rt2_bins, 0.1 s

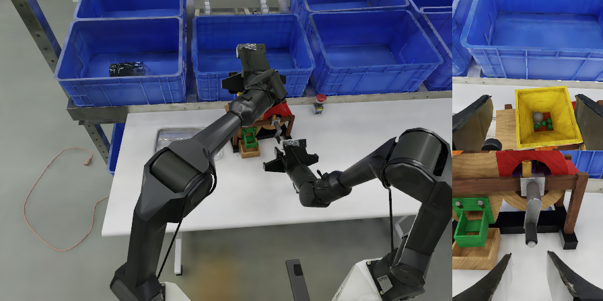R 369 -104 77, 93 9 -36, 10 -100 0, 29. L 473 -2 275, 85 1 -53, 1 -100 -1, 72. Camera -137 126 733, 62 -7 -78, -11 -99 0

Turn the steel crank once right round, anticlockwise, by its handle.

0 128 128 128 128 128 128 182 128 128 128 128 128 128 70
